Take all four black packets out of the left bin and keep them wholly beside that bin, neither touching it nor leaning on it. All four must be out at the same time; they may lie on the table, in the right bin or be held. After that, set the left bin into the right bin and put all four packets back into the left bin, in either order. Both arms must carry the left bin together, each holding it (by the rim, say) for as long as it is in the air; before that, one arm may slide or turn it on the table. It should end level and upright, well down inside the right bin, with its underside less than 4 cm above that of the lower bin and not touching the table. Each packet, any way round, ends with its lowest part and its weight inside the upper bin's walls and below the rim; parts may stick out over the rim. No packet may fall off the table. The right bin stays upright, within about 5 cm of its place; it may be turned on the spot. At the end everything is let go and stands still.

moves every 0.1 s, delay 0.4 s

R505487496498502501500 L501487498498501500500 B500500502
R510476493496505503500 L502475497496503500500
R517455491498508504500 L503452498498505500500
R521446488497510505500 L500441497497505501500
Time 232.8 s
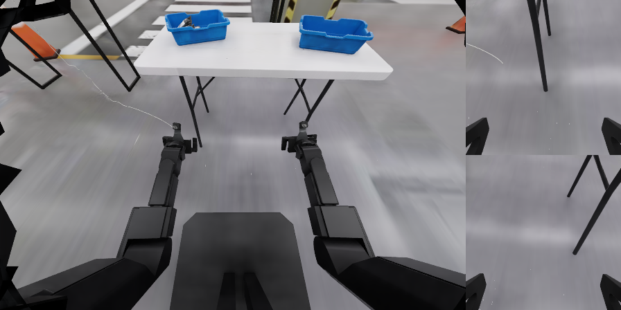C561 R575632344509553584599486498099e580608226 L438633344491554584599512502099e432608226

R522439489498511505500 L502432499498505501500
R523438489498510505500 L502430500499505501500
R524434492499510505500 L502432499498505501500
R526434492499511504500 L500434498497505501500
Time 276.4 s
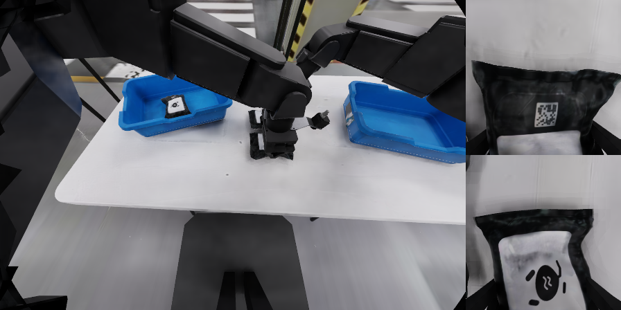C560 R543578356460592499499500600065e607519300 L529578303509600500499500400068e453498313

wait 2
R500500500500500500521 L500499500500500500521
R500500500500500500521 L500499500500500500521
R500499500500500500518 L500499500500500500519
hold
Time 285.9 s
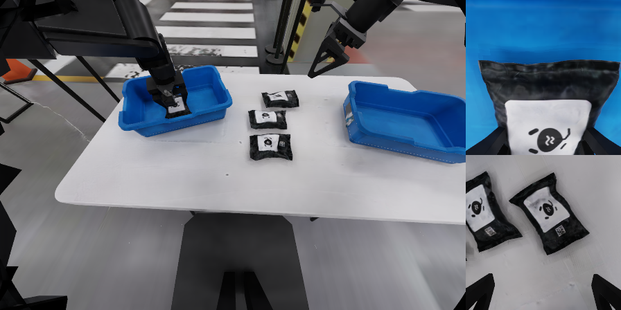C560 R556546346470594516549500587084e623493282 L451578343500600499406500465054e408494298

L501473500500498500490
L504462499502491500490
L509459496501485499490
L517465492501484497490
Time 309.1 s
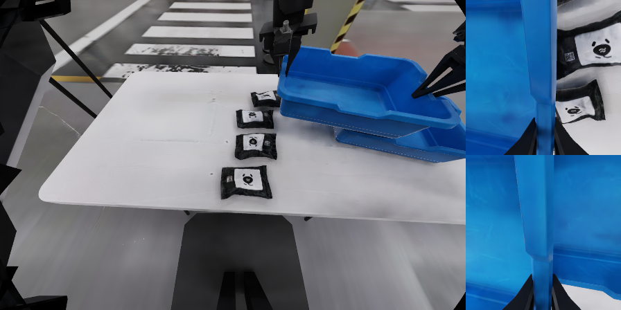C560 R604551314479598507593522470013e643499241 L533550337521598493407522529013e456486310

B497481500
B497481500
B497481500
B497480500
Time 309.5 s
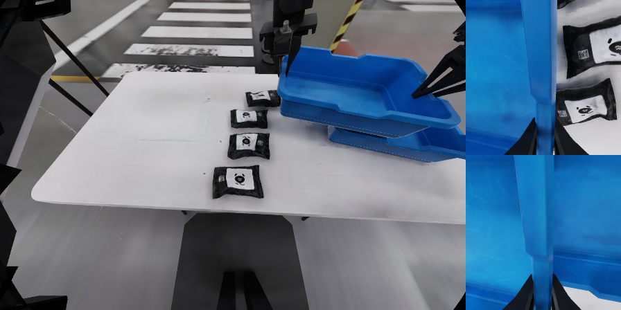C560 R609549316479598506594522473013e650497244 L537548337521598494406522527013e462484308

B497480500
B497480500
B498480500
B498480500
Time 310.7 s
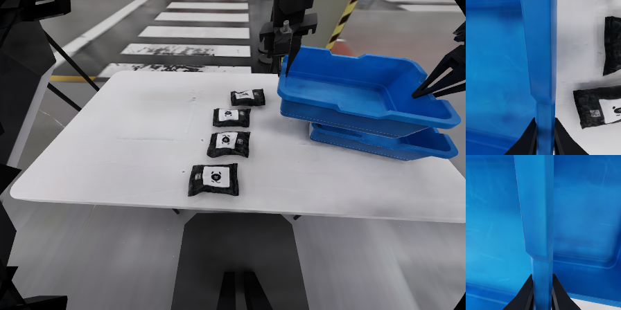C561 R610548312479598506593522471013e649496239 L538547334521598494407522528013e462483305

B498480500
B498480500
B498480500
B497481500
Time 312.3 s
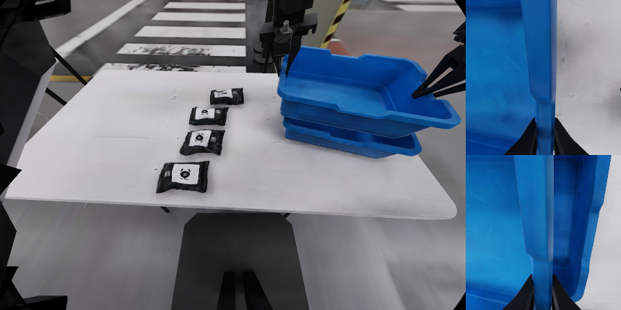C560 R602552317479598506593522472013e642500244 L530551339521598494407522528013e454487310

B497481500
B498485500
B498490500
B499494500
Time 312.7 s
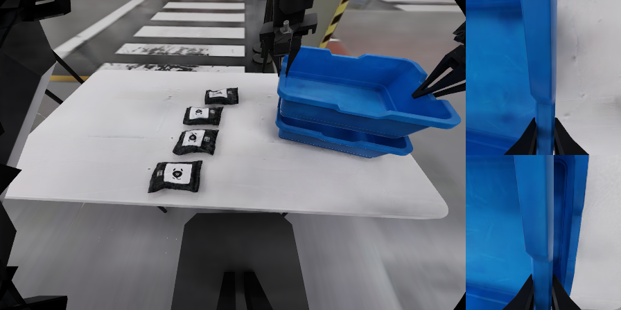C560 R606543317479598506593522472013e645492244 L534542339521598494407522528013e458479310

hold
hold
hold
hold
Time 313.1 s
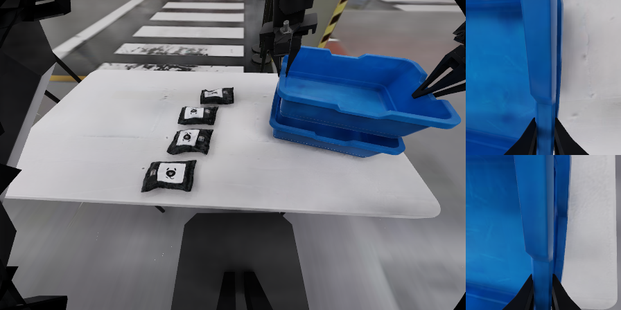C560 R604549315479598506593522472013e643498243 L532548337521598494406522528013e456485308

R502504498 L501503498
R503508497500499500490 L502507495
R503515497 L501514495
R501522497 L499521495
R499525497 L499524495
R498523496 L498521496
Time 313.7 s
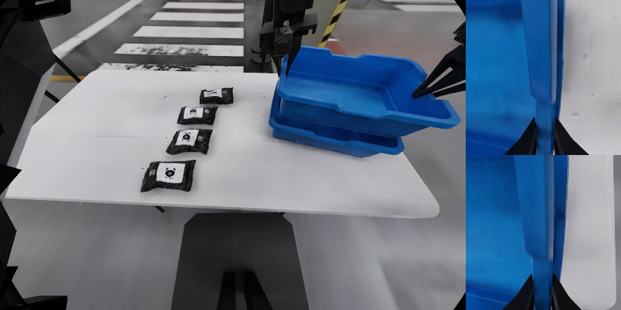C560 R608551318479597508593523472013e647500245 L535550340521598495406522528013e459488312

R499516497 L498515497
R499513497 L498512497
R499512498 L498510498
R498513497 L498510497
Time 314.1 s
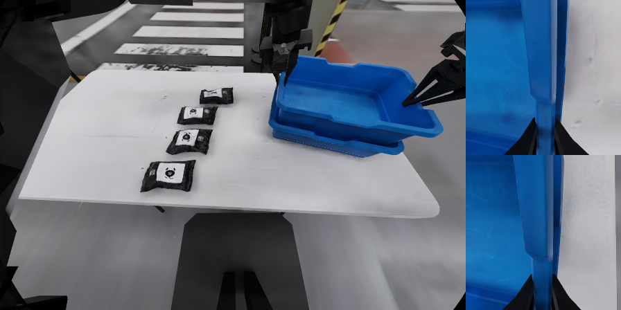C560 R608559318479597508594522473013e647502245 L536558339522597495406522527013e460492313

R498512497 L498510497
R498511497 L498509497
R499510497 L498509498
R499510497 L498509497
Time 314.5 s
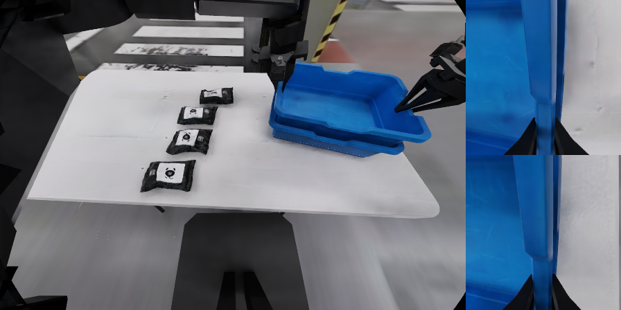C560 R608562318479597508594522473013e647503246 L536562339522598495406522527013e460494314

R499508497 L498506498
R498506497 L498505497
R498506497 L498505497
R498506497 L498505497
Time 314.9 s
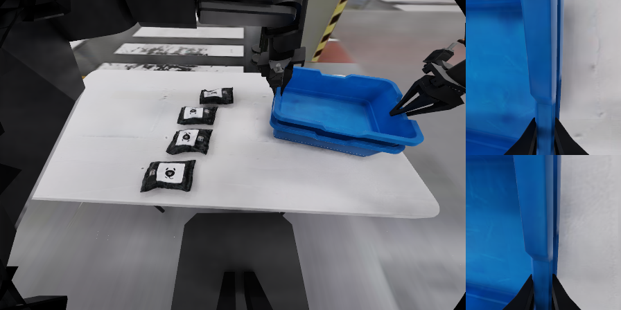C560 R608565319479597508594522473013e647503246 L536564339522598495406522527013e460496314

R499506496 L498505497
R499506496 L498505497
R499506497 L498505497
R498506497 L498505497
R498506497498499501540 L498505497499500500540
R499506496498499501540 L498505497499500500540
R500506496498500500540 L498504496499500500540
R500503498499500500519 L498500500500499500519
R500502498499500500505 L498498502500499500505
R500502498 L498498502
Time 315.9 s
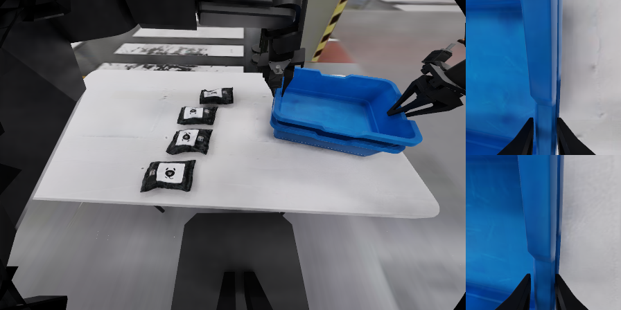C560 R608565318478597508594523474041e647503246 L536565338522597494407522528041e460497315

L498498502
L499498502
L499484502
L499470502
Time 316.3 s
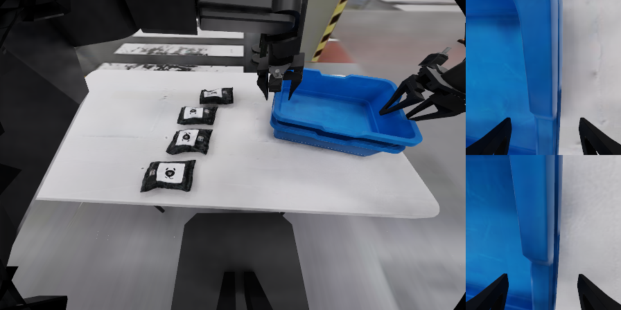C560 R608566318479597507594523473059e647503246 L536566338521598494407522528059e460497315

L491464497501493498500
L483465491502487496500
L486481491501493497500
R500486500 L483490486499492497500
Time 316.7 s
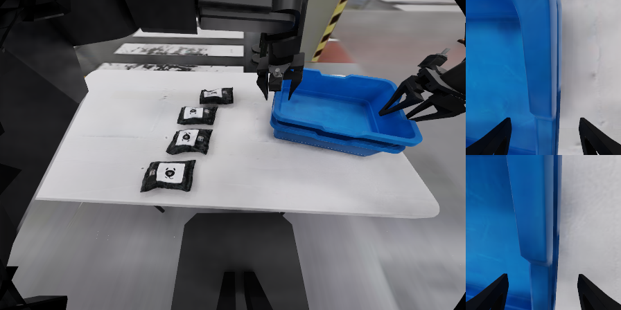C560 R608566318479597507594522473059e647503246 L535563337520598493406521528059e458496314

R500472500 L478494480499486496500
R500473505 L484496483498493495500
R492470508505495500500 L485500484497494495500
R484466507505491500500 L482499483498489497500e478528502
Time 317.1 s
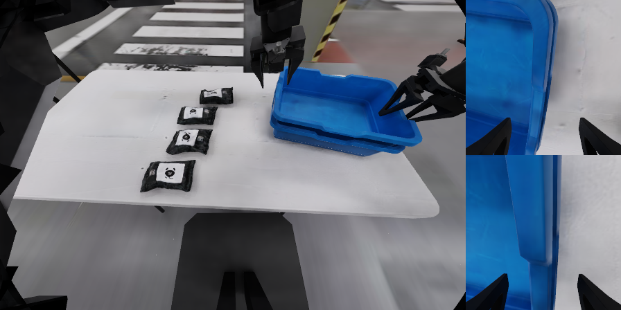C560 R608567317478597504594522473059e647503246 L529554335523597499403523510059e450495313

R483462510507490499500 L484498480497491494500e474515497
R473471511507488499500 L480497490499489497500
R466481510507487500500 L476495494498486498500
R462484508506486500500 L478494497498486497500e473468484
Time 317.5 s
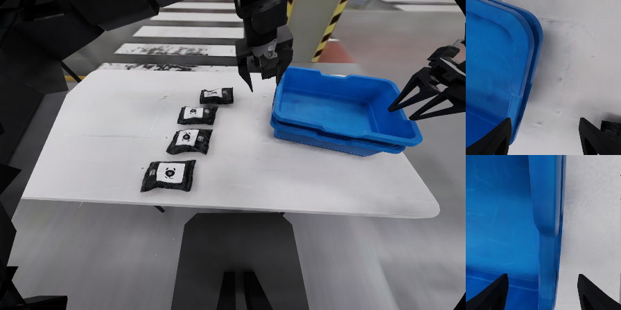C560 R606558316477597503594523476059e647502246 L522553327529596500405529494059e440502314

R462488508506486500500 L473497498498485500500e473454478
R461491508505485500500 L469497492498487503500
R462495506504486500500 L475501488498489501500
R461495507505486500500 L475503486496489501500
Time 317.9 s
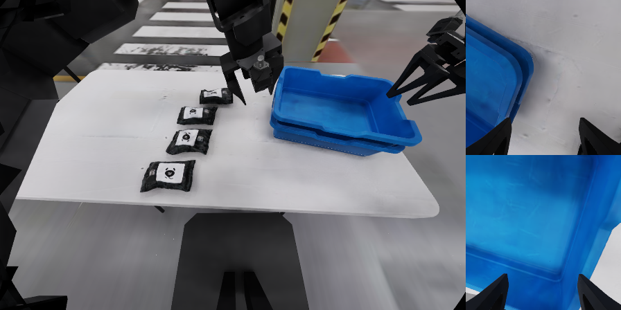C560 R595551319476597506597525493059e645498250 L516553321536593499409535477059e430502311

R461494506505486500500 L473502485496489501500
R461494506504486500500 L476497487497489500500
R461495507504486500500 L476499485497489500500
R461496507505486500500e486502529 L476500485496488500500
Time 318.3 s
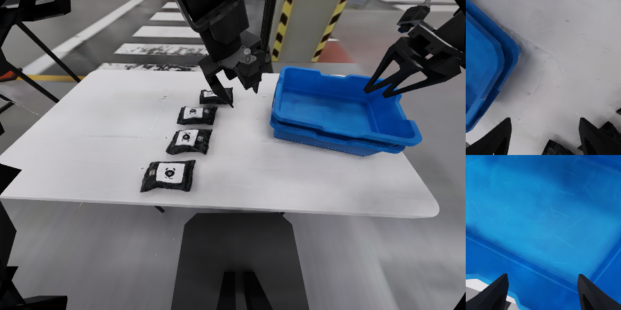C560 R581550321474596508596525513059e641495259 L506553317535594501415532459059e421490303

R461495506504486500500e486504528 L476500484496489500500
R460495506504486501500 L477500485496489500500
R460494507505486501500 L477500483495489500500
R462494508506487501500 L477499484496489501500
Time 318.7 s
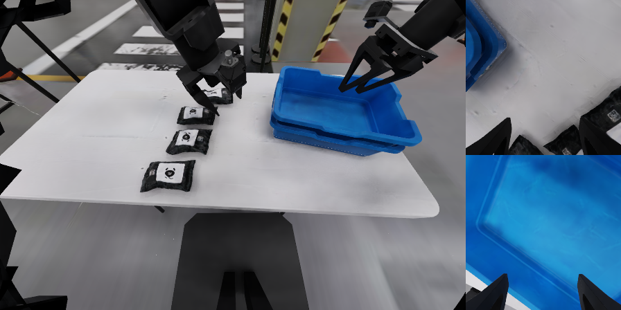C560 R567550324472596508592524531059e636493268 L498552311536593501424530442059e412486296

R463495508505487500500 L477499484496489500500
R462494509505487500500e479504528 L478499484495489500500
R462494511505488501500e478506528 L478500483495488500500
R460495509504488502500 L478500485496489500500
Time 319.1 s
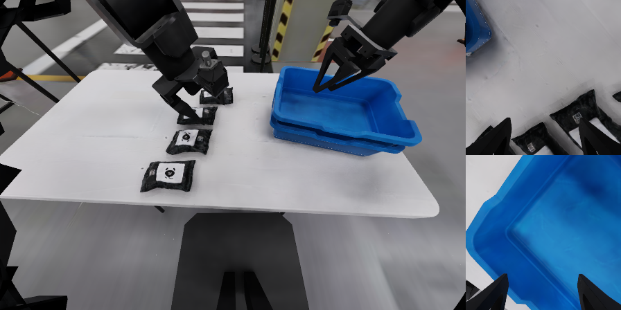C560 R552550325470595506584523549059e629494279 L490552306536593502436526428059e404484289

R462494511506488501500 L478500482495489499500
R462493511505488501500 L479501485495488499500
R462494510505488501500 L479501484495489500500
R461494511505488501500 L479501484495488500500
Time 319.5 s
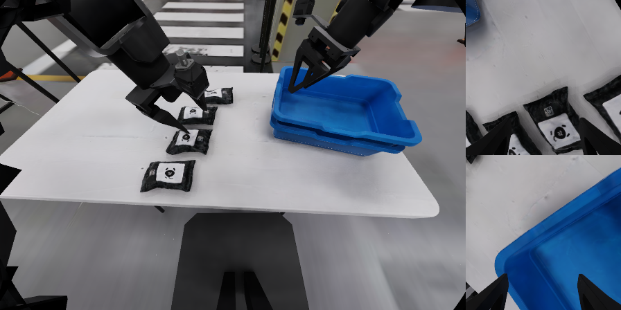C560 R538551326469595505573521565059e621495289 L482552300536593501449521417059e396484280

R462494510505488501500 L480500484495488499500
R462495511505488502500 L480502484495489499500e478517473
R461494511505488502500 L480503484495488500500e478520474
R462495511504489501500 L483504483494489498500
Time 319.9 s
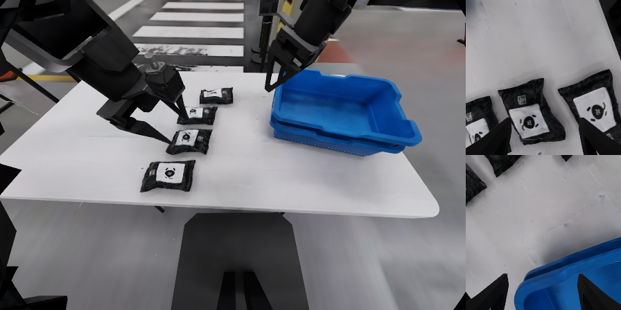C560 R524550329467594504559517579059e611494298 L474553295537593501465515408059e388487270

R461495510504489501500 L485505484495491498500
R461496511505489502500 L486507487495490499500
R462497511505489502500 L487507487495490499500
R461499510504489501500 L490508489496492499500e490517484
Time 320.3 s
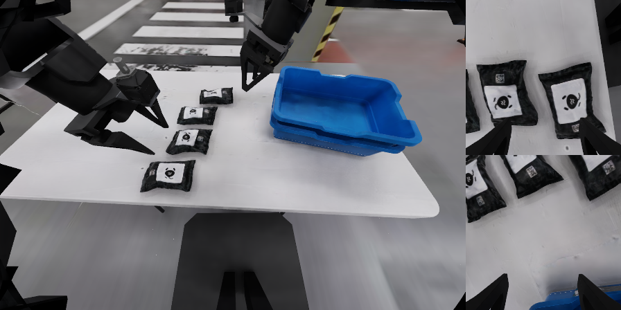C560 R509550331466594503543513589059e600495305 L466554290537593501481509402059e380492260

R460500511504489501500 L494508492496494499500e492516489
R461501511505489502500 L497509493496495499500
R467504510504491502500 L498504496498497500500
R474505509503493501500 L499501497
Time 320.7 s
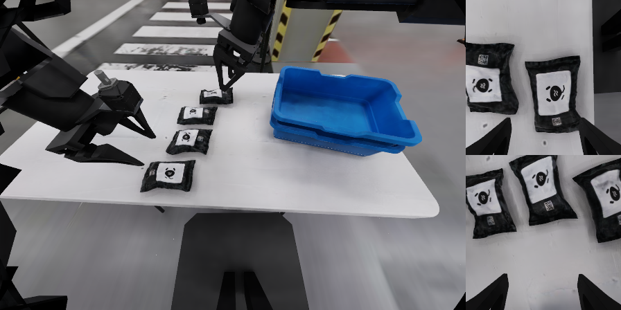C560 R495552333465594501527509596059e587496310 L460557286537593502495504400059e376497252

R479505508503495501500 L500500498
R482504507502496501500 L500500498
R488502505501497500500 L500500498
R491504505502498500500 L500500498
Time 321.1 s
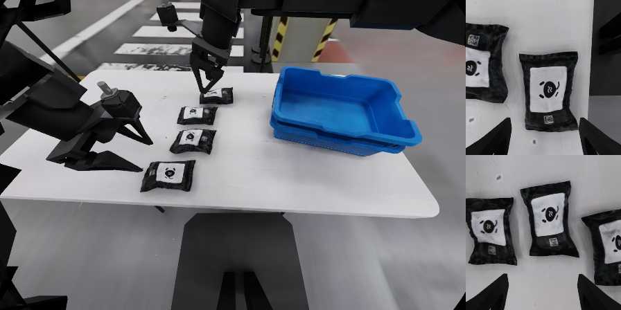C560 R483554335463593500511504599059e576498314 L459560285537593500499501400059e374500250

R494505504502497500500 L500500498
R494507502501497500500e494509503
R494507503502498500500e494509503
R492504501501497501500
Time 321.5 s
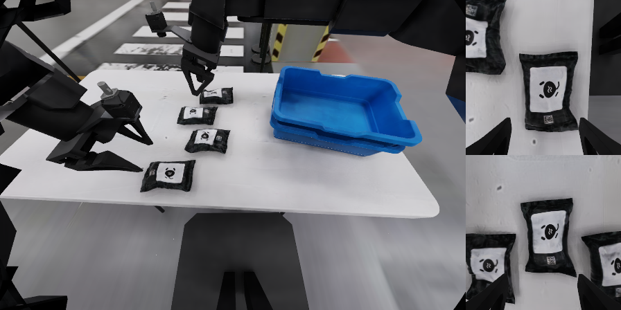C560 R478556336462593500506502600059e571501315 L459560285537593500499501400059e374500250

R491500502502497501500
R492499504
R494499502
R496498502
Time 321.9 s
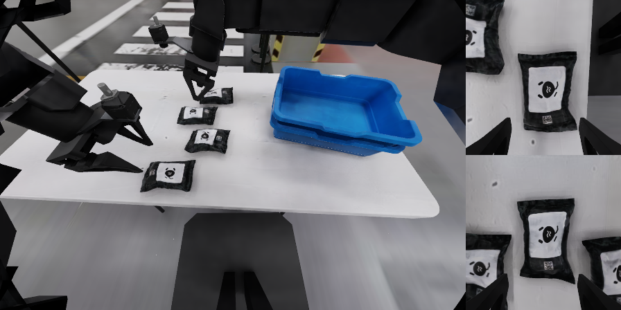C560 R478561336463593498501502600059e570503316 L459560285537593500499500400059e374501250

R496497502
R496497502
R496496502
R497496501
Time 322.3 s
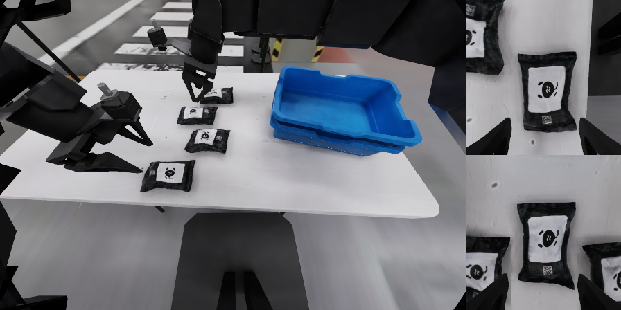C560 R477561337463593499500501600059e569504316 L459560285537593500499500400059e374501250

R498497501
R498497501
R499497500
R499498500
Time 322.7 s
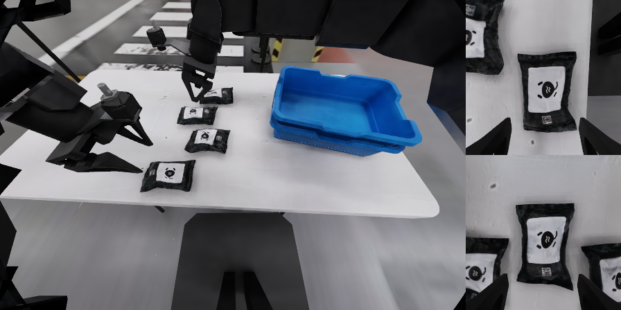C560 R476561337463593499500501600059e568504316 L459560285537593500499500400059e374501250

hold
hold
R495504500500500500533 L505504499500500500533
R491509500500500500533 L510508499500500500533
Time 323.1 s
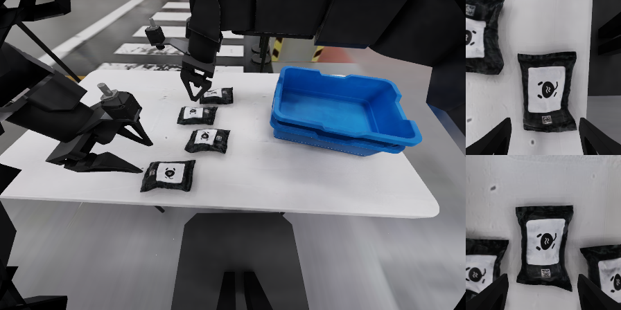C560 R476561337462593500500500600059e568504317 L459560285537593500499500400059e374501250

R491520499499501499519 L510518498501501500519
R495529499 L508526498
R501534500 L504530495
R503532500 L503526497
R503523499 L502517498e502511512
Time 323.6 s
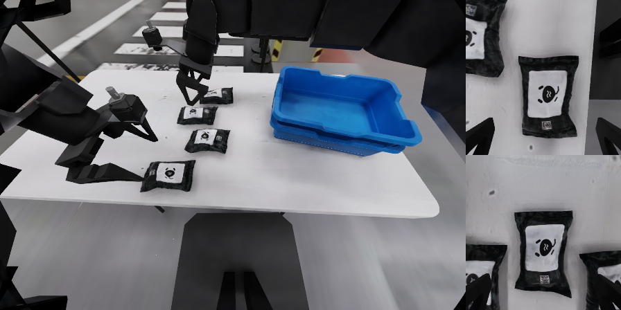C560 R473563337462592500500500600092e566506317 L461563286538592503502502400090e375502252

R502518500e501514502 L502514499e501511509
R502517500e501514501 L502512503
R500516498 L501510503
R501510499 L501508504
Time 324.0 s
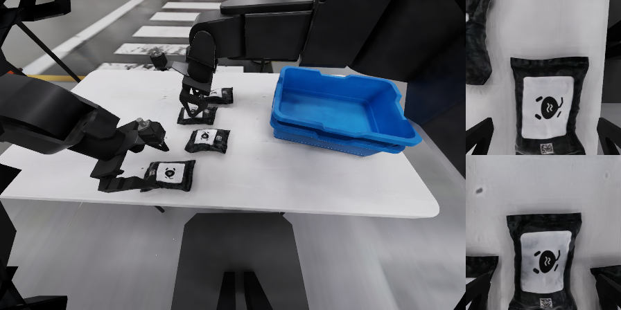C560 R472573337462592500500501600092e564512318 L462574283538592500502499400091e375505256

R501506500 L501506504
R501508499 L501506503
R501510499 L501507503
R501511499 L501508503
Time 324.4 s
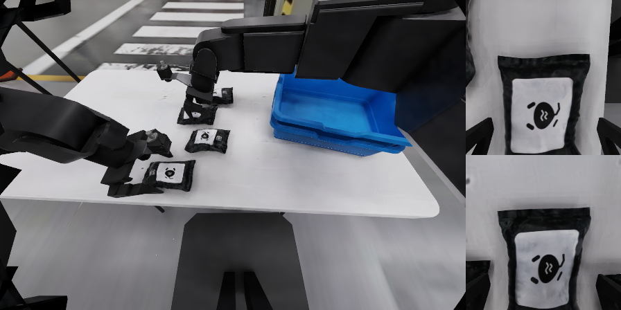C560 R472578337462593500501500600092e564516318 L462578283538592500501500400091e375508258

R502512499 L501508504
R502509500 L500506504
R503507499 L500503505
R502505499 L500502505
